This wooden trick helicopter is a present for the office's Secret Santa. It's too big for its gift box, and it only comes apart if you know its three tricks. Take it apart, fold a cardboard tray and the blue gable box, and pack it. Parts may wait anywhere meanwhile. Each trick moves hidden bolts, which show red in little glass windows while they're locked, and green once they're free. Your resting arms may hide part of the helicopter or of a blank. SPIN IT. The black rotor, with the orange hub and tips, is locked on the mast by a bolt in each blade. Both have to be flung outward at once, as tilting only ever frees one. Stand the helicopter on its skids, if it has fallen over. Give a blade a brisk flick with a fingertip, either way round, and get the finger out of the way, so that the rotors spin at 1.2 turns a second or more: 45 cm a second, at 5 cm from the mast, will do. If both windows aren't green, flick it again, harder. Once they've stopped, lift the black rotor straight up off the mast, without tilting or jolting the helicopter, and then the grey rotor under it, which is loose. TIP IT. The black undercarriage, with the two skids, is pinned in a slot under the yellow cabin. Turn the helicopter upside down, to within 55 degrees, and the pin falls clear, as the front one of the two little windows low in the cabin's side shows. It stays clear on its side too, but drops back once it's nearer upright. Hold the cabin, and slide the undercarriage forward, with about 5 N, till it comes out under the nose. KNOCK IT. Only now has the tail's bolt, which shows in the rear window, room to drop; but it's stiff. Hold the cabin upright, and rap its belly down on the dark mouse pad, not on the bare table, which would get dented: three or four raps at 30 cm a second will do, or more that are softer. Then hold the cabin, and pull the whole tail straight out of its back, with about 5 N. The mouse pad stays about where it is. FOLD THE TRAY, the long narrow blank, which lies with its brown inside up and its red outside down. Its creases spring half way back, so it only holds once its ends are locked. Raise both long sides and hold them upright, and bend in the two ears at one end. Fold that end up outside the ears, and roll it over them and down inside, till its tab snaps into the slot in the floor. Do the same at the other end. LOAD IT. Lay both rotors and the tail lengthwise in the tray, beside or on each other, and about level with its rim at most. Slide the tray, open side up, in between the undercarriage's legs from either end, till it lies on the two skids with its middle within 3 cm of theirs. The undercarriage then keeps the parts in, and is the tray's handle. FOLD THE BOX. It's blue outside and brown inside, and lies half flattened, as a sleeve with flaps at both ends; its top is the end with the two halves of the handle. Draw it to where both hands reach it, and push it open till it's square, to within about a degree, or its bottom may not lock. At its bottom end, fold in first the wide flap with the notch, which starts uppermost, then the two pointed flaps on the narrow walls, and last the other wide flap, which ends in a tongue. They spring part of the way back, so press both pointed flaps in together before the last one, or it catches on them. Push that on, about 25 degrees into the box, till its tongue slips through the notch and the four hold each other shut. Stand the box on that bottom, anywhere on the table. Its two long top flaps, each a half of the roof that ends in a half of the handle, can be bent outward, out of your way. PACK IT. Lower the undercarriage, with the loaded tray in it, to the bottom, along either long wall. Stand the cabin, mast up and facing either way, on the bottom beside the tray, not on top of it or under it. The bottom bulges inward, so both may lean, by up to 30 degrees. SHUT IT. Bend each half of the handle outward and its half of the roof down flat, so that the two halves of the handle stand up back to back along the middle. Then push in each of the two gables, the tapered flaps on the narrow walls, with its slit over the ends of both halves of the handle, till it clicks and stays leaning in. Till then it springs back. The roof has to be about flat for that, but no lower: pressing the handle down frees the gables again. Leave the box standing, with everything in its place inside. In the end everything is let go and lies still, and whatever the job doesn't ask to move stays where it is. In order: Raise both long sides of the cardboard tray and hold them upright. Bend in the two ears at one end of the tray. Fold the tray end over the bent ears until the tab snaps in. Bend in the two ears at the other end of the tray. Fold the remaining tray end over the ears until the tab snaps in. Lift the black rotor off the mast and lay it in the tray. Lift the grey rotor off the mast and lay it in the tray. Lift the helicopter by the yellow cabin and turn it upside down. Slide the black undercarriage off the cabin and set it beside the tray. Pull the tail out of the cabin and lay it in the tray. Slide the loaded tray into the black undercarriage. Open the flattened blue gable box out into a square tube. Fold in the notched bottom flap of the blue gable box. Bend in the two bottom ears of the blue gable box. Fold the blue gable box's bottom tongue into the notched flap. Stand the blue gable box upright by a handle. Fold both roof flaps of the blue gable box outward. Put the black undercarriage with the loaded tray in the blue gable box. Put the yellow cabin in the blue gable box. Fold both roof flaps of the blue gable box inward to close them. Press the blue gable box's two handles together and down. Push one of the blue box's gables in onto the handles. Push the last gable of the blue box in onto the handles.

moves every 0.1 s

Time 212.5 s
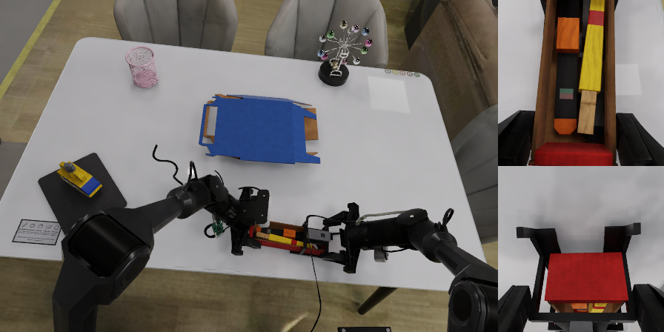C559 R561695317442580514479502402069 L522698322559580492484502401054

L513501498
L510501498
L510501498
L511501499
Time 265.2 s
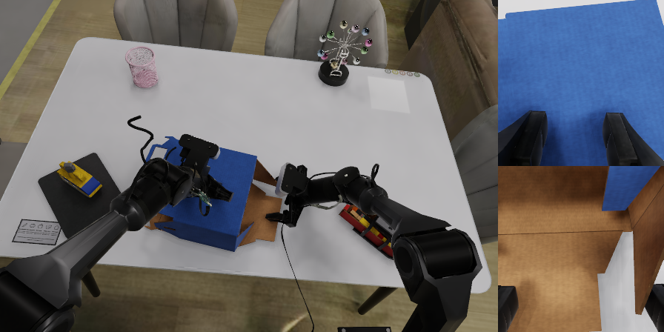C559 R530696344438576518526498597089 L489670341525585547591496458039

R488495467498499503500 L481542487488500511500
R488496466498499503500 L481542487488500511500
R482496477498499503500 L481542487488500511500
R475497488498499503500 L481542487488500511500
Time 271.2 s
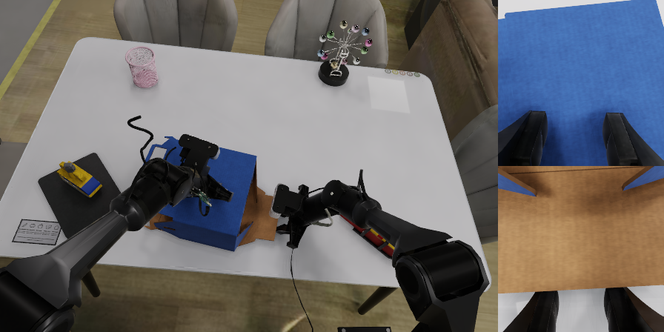C559 R535703332460591509526502596031 L489670341525585547591496458039

R481498507504499504500 L481542487488500511500
R477495507505498508500 L482542487488500510500
R475492507505498510500 L483542487488500510500
R475486508506498513500 L483542487488500510500
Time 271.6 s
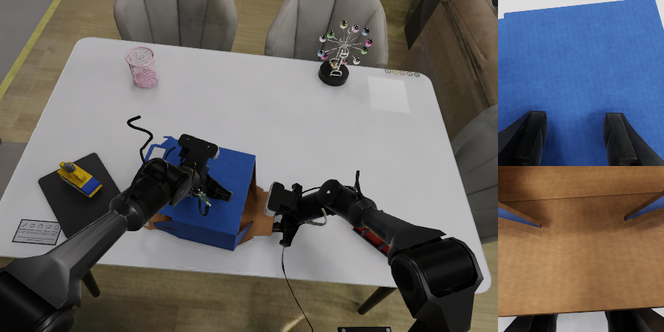C559 R529702333452587511526503596030 L489670341525585547591496458039

R476479508506499514500 L483542487488500510500
R475475508507500516500 L483542487488500510500
R476473506506500516500 L483542487488500510500
R475475505504502516500 L483542487488500510500
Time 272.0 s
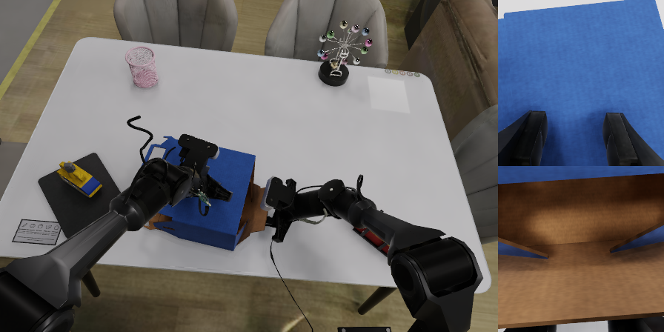C559 R522697336439578516528502596030 L489670341525585547591496458039

R474477504503503515500 L483542487488500510500
R473478504503504515500 L483542487488500510500
R471480503502504515500 L483542487488500510500
R470485503502503512500 L483542487488500510500
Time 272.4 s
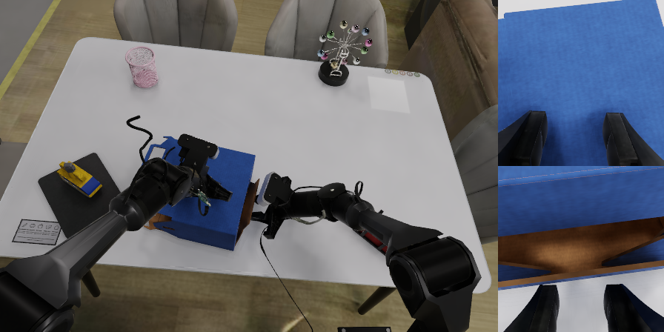C559 R516693338430569521533504594030 L489670341525585547591496459039

R470490503501501509500 L483542487488501510500
R471494503501500507500 L483542487488501510500
R470495503501499506500 L483541487488501510500
R475493502502499505500 L484542486488500510500
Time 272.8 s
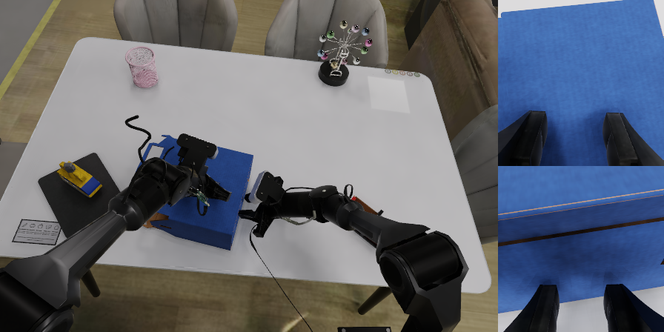C559 R511694339428566523536506593030 L488670341524585547591497458039

R481491500502498504500 L485542486487500510500
R496489497502498503500 L486542486487500510500
R508487495502497502500 L486541486488500510500
R517485494502497501500 L486541486488500510500
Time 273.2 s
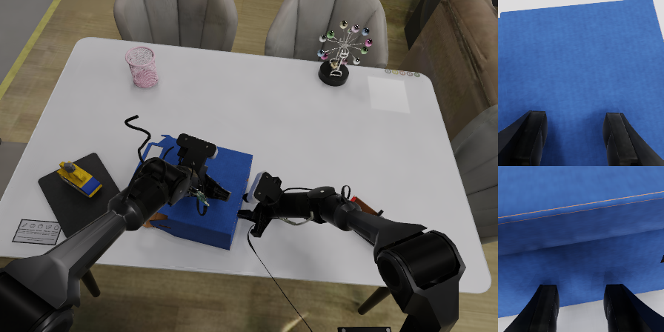C559 R511695339428565524537507593030 L488670342524585547591497458040

R523483492502496501500 L486541486487500510500
R530477490503499500500 L486541486487500510500
R536473488503503499500 L486541486488500510500
R539470488504506498500 L486541486488500510500
